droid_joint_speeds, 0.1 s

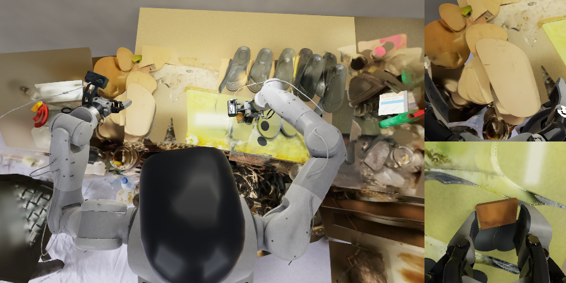R joints 7 -59 -42 -67 -25 -52 14, 496 -158 19, -3 42 -91, 100 7 0, 44. L joints 91 -50 -109 -126 36 -4 -74, 455 337 259, 79 -22 -57, -29 -96 -4, 126. Camera 20 -45 1132, 30 1 -95, 5 -100 0

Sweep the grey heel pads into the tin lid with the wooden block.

[0.06, -0.05, -0.22, 0.20, -0.41, -0.14, -0.55, 0.78, 0.00, 0.00, 0.00, 0.00, 0.00, 0.00, 0.00, 0.00]
